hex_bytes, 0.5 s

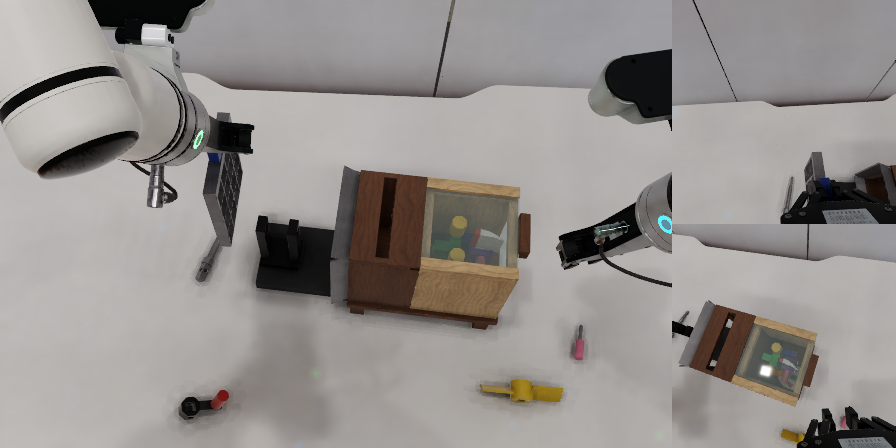R 224 589 271, -12 97 20, 97 7 24, 19. L -111 539 360, 4 87 49, 100 -1 -7, 10. Camera 776, 0 89 46, 100 0 0

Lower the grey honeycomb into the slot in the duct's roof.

6DE8867E187893662AB1B865ABD6E17C47F3869FFF
